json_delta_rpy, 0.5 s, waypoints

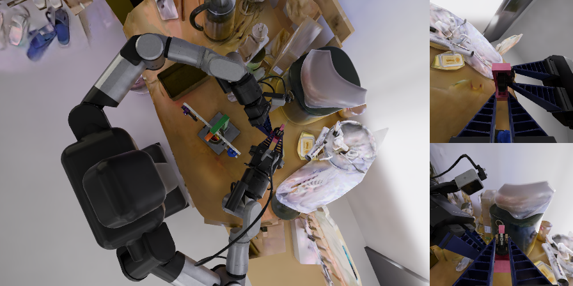R 523 -77 358, 80 57 -18, 58 -81 1, 23. L 510 -61 323, 17 -88 -44, -64 -44 63, 19. Camera 281 -58 1347, 3 5 -100, 90 -44 1

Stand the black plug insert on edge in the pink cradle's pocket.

{"right": {"position": {"x": -2.8, "y": -1.3, "z": -9.0}, "rotation": {"roll": -0.1, "pitch": 0.0, "yaw": 0.1}, "grip": 0.00}, "left": {"position": {"x": 0.8, "y": 1.3, "z": -0.4}, "rotation": {"roll": 0.1, "pitch": 0.0, "yaw": 0.1}, "grip": 0.00}}
